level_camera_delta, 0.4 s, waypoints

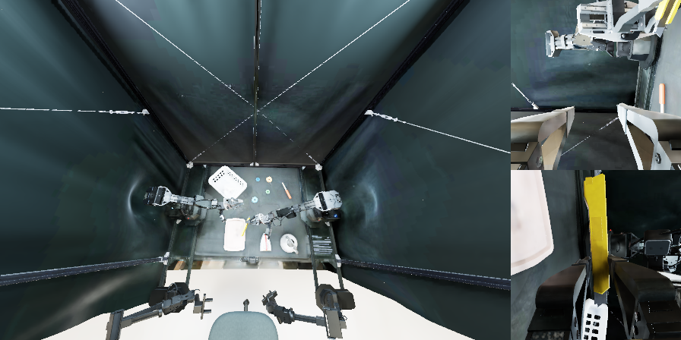R -30 1073 147, -92 30 -23, -32 -95 2, 16. L -74 1000 262, 100 -2 4, 2 100 0, 43. Camera 1259, 1 89 45, 100 -2 0

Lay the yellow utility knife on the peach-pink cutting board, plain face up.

R494511500501508477484 L497496566500481502501
